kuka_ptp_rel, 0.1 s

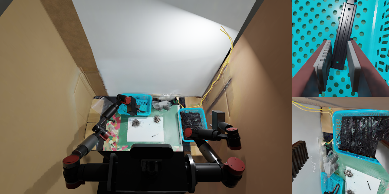R joints 154 -110 -56 -142 -61 142 10, 339 -399 324, 55 -2 -84, -84 -2 -55, 70. L joints -134 -100 130 -41 -40 66 58, 551 107 23, 7 -42 -91, -100 -8 -4, 16. Camera -96 9 1381, 50 2 -87, 1 -100 -2

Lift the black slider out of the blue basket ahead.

L: PTP_REL {A1 0.08, A2 0.04, A3 0.06, A4 -0.14, A5 0.03, A6 0.10, A7 -0.21}
L: GRIP(30.7)
